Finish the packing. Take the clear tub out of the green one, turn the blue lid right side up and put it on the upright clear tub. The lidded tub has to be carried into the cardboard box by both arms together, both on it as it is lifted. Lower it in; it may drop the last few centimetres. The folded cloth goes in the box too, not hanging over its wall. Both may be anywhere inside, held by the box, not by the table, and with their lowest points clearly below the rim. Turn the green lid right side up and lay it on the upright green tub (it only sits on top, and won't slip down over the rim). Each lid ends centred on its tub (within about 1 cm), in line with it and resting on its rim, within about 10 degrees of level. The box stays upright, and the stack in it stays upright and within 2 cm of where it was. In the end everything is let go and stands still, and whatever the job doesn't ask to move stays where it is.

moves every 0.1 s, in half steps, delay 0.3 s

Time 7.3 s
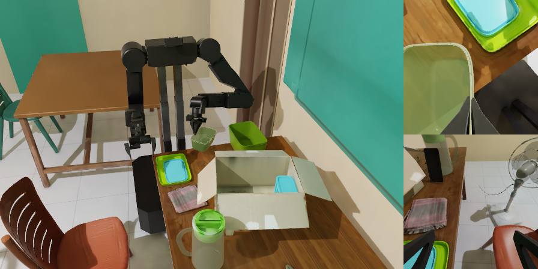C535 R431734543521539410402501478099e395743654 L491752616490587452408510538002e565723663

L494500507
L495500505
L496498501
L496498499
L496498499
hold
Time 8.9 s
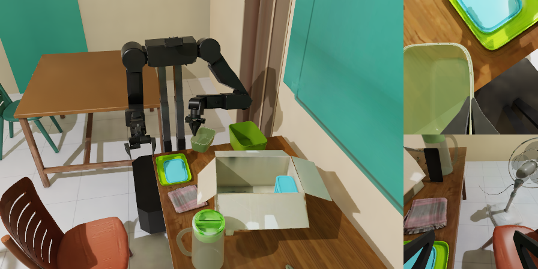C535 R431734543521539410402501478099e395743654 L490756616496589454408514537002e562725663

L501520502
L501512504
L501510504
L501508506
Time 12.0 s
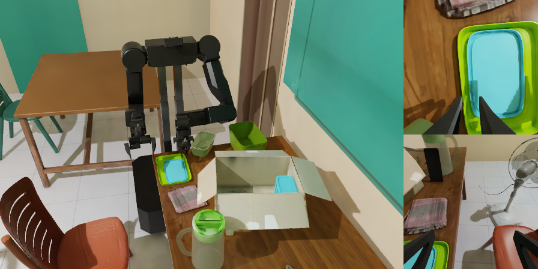C535 R431734543521539410402501478099e395743654 L478759573505595470401500485021e537720622

L504490491
L504492493
L503494495
L503496497
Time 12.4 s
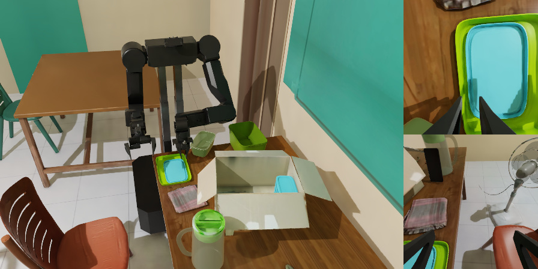C535 R431734543521539410402501478099e395743654 L478760574505595471401501485021e536719621

hold
hold
hold
L501508496500500500495
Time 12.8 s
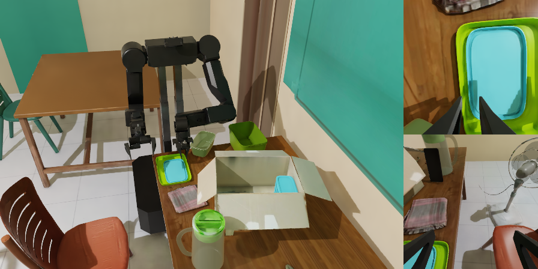C535 R431734543521539410402501478099e395743654 L478759574505595470401501485021e536718621

L501516494500500500495
L506536493
L508552492504494501500e495512511
L506564499508494502500e490516514
L503554495
L498550501506498501500
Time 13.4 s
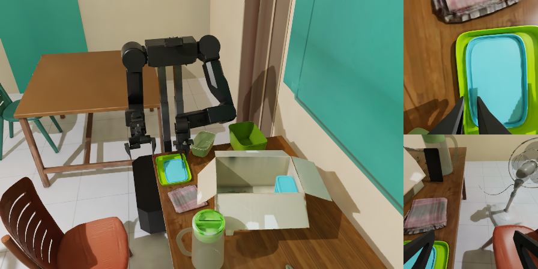C535 R431734543521539410402501478099e395743654 L479763570504595469401499485016e536719622

L495544505508496502500
L495530505506496501500
L495520505
L492516508e496502499
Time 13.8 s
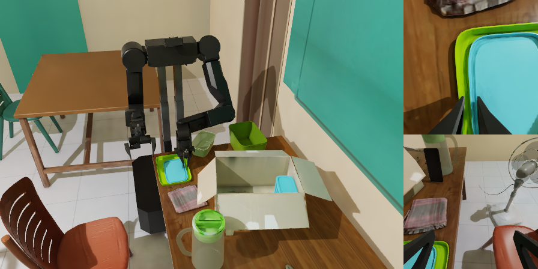C535 R431734543521539410402501478099e395743654 L480771568506595469401501485016e535721624

L491514510e496500499
L495506505
L497504503
L497504503
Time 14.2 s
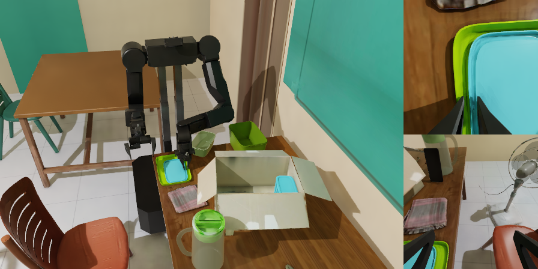C535 R431734543521539410402501478099e395743654 L480774569505596471401500484016e534722624

L495504503
L495504503
L495502503
hold
hold
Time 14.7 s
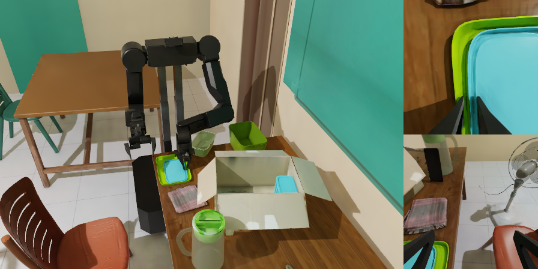C535 R431734543521539410402501478099e395743654 L479774569505596471401500484016e534722624

hold
R500500500500500500460 L500500500500500500484
R500500500500500500460 L500500500500500500484
R503500511497494487460 L500488500
R505502520494490474479 L500478500
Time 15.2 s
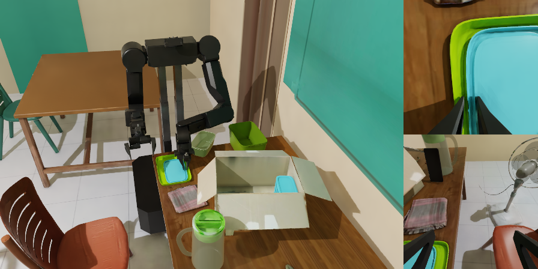C535 R431734543521539410402501478086e395743654 L479774569505596471401500484004e534722624

R499512545492482451495 L502448500498508500500
R499516562489472429500 L505418497496514501500
R489532571497472427500 L512384493493530502500
R489542571506470425500 L527376498494540501500e585398447
